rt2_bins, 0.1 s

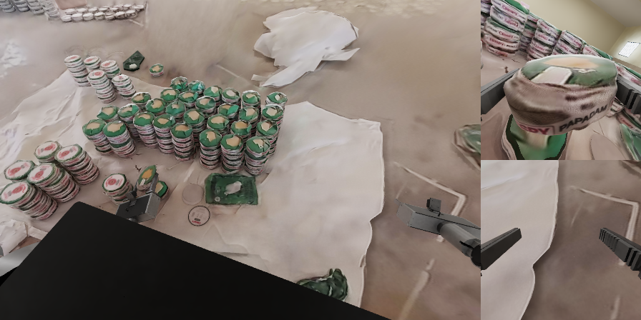R 657 -386 162, 75 1 -67, 2 -100 1, 92. L 477 535 109, 94 34 -5, 33 -83 45, 86. Base. Head 20 52. Camera 142 23 848, 58 22 -79, 34 -94 -1

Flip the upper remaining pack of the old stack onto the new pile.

0 128 128 128 128 128 128 0 126 132 137 97 115 133 127 128 128 128 128 128
